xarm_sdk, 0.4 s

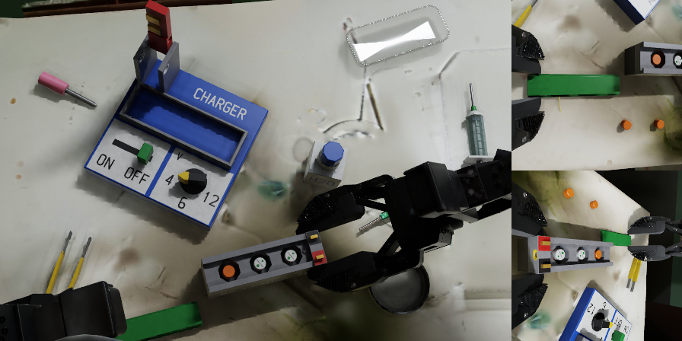R 305 -128 29, -20 80 -57, 97 24 0, 40. L 210 112 16, 10 -40 -91, -97 -24 0, 29. Camera 139 7 857, 31 -8 -95, -2 -100 8
right.set_servo_cartesian([305.4, -128.4, 29.1, -179.9, -55.3, 103.6])
right.set_gripper_position(412)
left.set_servo_cartesian([210.4, 112.2, 16.2, 180.0, -24.1, -76.4])
left.set_gripper_position(297)

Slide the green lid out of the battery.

right.set_servo_cartesian([305.6, -128.4, 29.2, -179.9, -55.2, 103.6])
right.set_gripper_position(284)
left.set_servo_cartesian([211.0, 110.1, 15.7, 179.7, -24.4, -76.3])
left.set_gripper_position(405)
